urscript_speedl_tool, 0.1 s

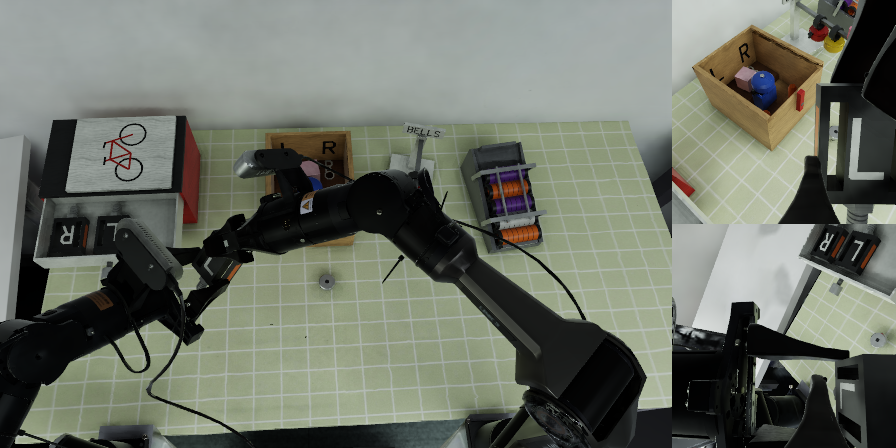R -111 589 243, -81 59 1, 52 70 50, 48. L -143 619 214, 59 58 56, 67 2 -74, 52. Camera 909, 4 91 42, 100 -4 0

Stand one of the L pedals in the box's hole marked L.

speedl(in_tool([0.000, 0.000, 0.000, 0.00, 0.00, 0.00]), a=5) # right
rq_move(134) # right
speedl(in_tool([0.000, 0.000, 0.000, 0.00, 0.00, 0.00]), a=5) # left
rq_move(187) # left
